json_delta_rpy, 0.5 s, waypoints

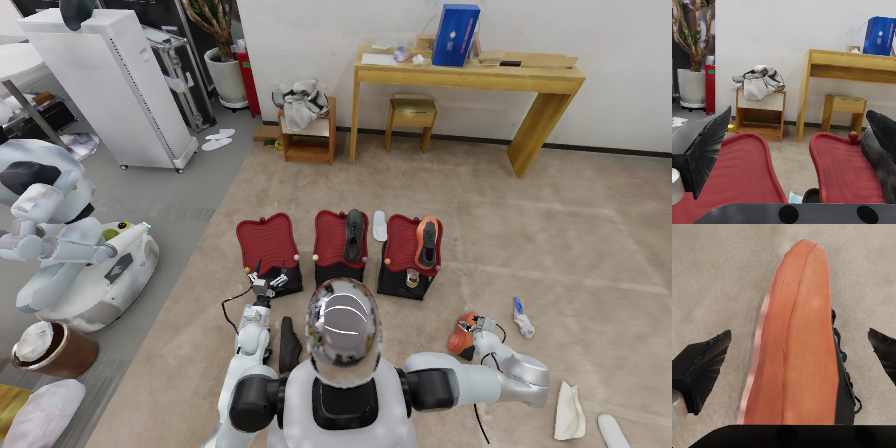R 345 -699 116, 52 -28 -81, -49 -87 -1, 93. L 500 235 597, 96 -18 19, -20 -98 7, 94. Camera -128 24 1557, 64 -4 -77, -7 -100 0

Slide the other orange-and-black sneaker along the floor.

{"right": {"position": {"x": 23.6, "y": -13.8, "z": -33.3}, "rotation": {"roll": 0.3, "pitch": -0.2, "yaw": 1.1}}}
